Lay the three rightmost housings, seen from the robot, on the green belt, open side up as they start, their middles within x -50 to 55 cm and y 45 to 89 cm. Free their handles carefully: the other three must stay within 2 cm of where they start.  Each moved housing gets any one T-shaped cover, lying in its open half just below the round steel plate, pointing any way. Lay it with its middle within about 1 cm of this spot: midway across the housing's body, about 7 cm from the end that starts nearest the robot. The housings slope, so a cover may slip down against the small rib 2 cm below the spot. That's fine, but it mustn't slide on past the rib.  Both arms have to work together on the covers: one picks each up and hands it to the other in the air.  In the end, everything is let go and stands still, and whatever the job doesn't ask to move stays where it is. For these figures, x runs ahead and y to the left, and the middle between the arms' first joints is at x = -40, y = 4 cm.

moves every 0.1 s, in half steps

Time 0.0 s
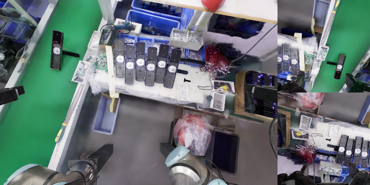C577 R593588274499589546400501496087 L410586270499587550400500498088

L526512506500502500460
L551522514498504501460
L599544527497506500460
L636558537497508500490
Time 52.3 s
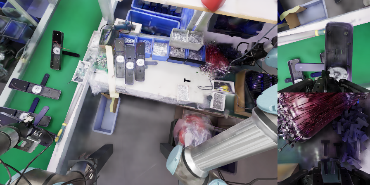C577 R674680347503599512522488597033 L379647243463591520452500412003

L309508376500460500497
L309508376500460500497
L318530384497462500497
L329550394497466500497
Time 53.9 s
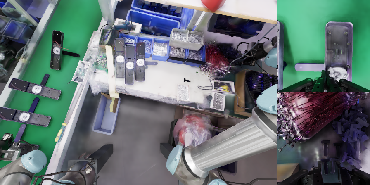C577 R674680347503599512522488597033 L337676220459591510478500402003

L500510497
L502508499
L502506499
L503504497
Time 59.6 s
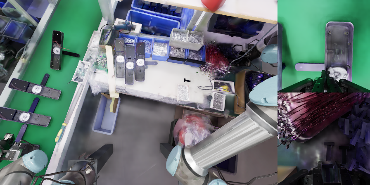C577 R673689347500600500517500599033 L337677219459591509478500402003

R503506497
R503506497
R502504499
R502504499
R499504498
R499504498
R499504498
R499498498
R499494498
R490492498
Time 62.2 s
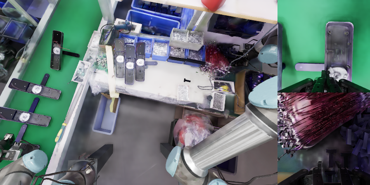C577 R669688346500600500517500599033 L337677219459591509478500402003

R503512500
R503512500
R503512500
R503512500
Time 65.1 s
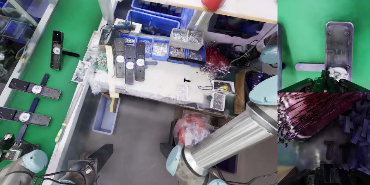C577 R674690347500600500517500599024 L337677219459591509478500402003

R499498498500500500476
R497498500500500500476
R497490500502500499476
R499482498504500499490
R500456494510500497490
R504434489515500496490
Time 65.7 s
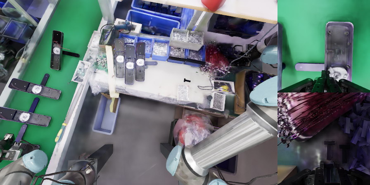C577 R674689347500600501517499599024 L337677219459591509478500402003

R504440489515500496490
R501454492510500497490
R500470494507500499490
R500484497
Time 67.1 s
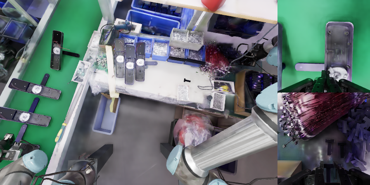C577 R674682345501600507517493598024 L337677219459591509478500402003

R474454482502504499490 L500500500500500500521
R450420450509506498490 L502500499500500500521
R430394420517508496490 L502498499500500500521
R421396376533506493490 L512472498500500500516
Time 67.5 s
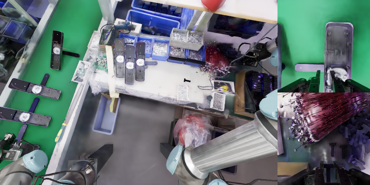C577 R669674340502599510519490598024 L337677219459591509478500402024

R418408339545504491490 L520448496
R423412313548502491490 L542402503500516500500
R427412300545500491490 L557362512500530500500
R435400296536500493490 L574336526500552500500
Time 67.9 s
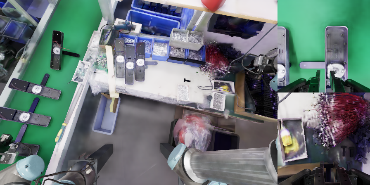C577 R661662319506596528520471594024 L341667220460591511473500404024

R441390298526500494490 L586320537500570500500
R437384302519494494490 L603328554501584502500
R431382307513488494490 L615342568504592502500
R395400340504462492490 L633374589504596502500
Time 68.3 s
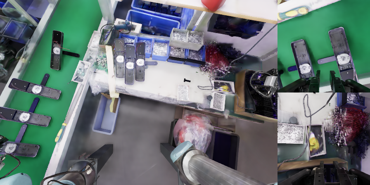C577 R653647295507593537517462591024 L353647226466591523444500417024

R364418371494438490490 L646404607507598502500
R340444413486418486490 L659430622507598502500
R324462444480404483490 L665450633507598502500
R317476466477396483490 L669460637507598502500
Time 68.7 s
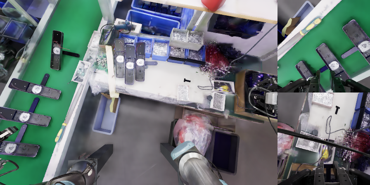C577 R636639283502594534486466593024 L371638240478590537415501447024

R313484478476390481490 L671466640508598501500
R313488483474388482490 L673468642510596502500
R314488485474388482490 L674470643508596501500
R315486486474388482490 L676472642508596501500
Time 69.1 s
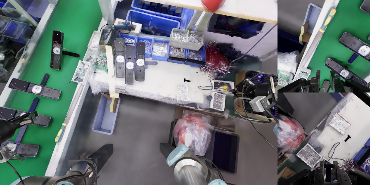C577 R616638281496597525448477582024 L389635255492589545402502480024

R315486486476388481490 L679474640508598501500
R314486487476388481490 L679476631510598499500
R315488489477388483490 L681478624512600498500
R315490495480388483490 L681480611512600495500
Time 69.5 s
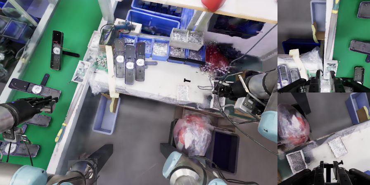C577 R591636280495599511412490546024 L413632273514587546403502526024

R314492500481386484490 L682484600512600495500
R314496506486386486490 L682486585512600492500
R313498512488386486490 L683490573512600492500
R311502519491384489490 L682492563512600490500
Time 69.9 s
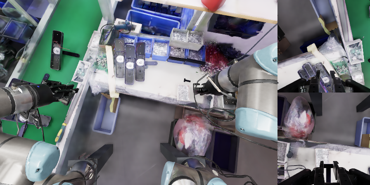C577 R571635280498600503400497507024 L432631283532585541419502559024

R311504524494384492490 L681494556511598488500
R309508528496384495490 L680496552511598488500
R310510533497384497490 L679496547511598488500
R310510535499384498490 L658496541511586488500
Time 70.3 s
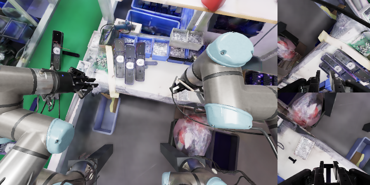C577 R546636284500600500411500454024 L457631290552582525454502589024

R310512538500384500490 L638498535509574489500
R310512538500384500490 L597498525506552492500
R308512540500384500490 L561498516505534496500
R308512540500384500490 L535498510503518497500
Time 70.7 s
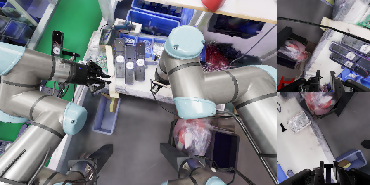C577 R523637288500600500443500418024 L470631293560579513478501597024

R308514540500384500490 L516498507502510499500
R310514538500386500490 L507498505
R312514538500386500490 L503498503
R334512533500400500490
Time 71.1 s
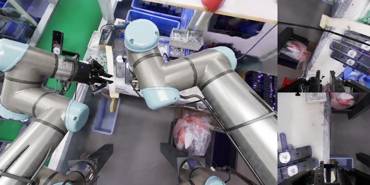C577 R503638293500600500482500402024 L471630293560579511481501598024

R356510528500414500490
R401508519500440500490
R437506512500462500490
R465504506500480500490
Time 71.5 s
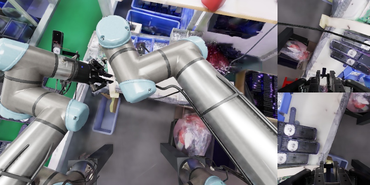C577 R487639296500600500516500401024 L472630294561579511481500598024

R481504503500490500490
R490502501
R496502501
hold
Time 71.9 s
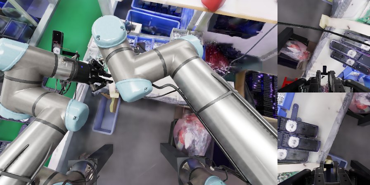C577 R485640296500600500520500402024 L471630294560579511481500598024

hold
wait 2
L513514502
L522528505
L532540507
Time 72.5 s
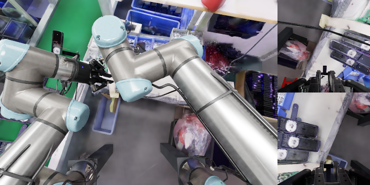C577 R485640296500600500520500402024 L472631294560579512481500598024

L539550509
L538550507
L536546506
L527534504
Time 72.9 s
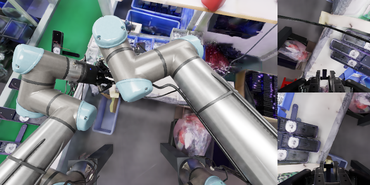C577 R485640296500600500519500402024 L476637295561579512481500598024

L518524503
L511514501
L507508502
L504506502
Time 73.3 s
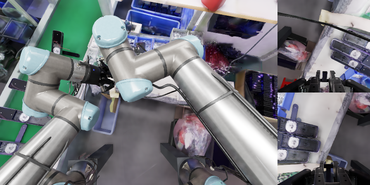C577 R485640296500600500519500402024 L478639295561579512481500598024

L503504500
hold
hold
hold
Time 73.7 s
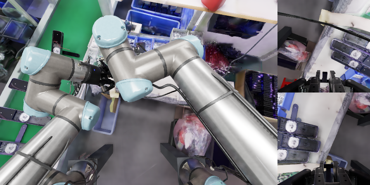C577 R485640296500600500519500402024 L478639295560579512481500598024

L500500500502500499476
L500500500502500499476
L500500500502500499476
hold
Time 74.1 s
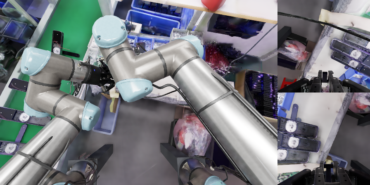C577 R485640296500600500519500402024 L478639295561579512481500598013

L500498500500500500484
L497500500500500500490
L497500500500500500490
L497500500500500500490
